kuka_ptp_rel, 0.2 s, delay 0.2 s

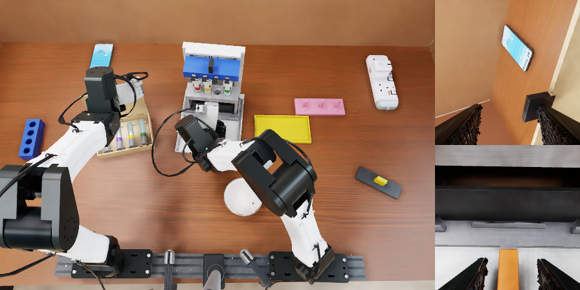R joints 45 123 64 11 39 34, 417 8 37, 81 -8 -58, -9 -100 1, 35. L joints -2 93 53 7 -19 77, 456 296 180, 80 32 -50, -46 -19 -86, 41. Camera -44 -21 886, 41 1 -91, 1 -100 0

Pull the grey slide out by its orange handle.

R: PTP_REL {A1 0.25, A2 -0.58, A3 -0.43, A4 -0.05, A5 0.09, A6 0.19}
R: GRIP(0.0)
L: GRIP(39.7)
